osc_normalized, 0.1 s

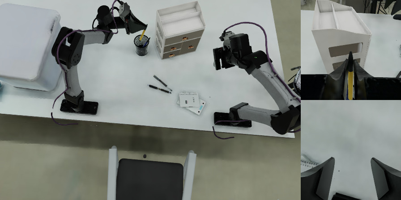R 245 -306 201, 62 18 -77, 36 -93 8, 67. L 397 99 239, 11 -99 8, -99 -11 0, 9. Camera -301 20 1036, 35 1 -94, 8 -100 2

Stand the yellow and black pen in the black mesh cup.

[0.000, 0.000, 0.000, 0.000, 0.000, 0.000, -0.53, -0.008, 0.002, -0.067, -0.006, -0.004, -0.008, 1.00]
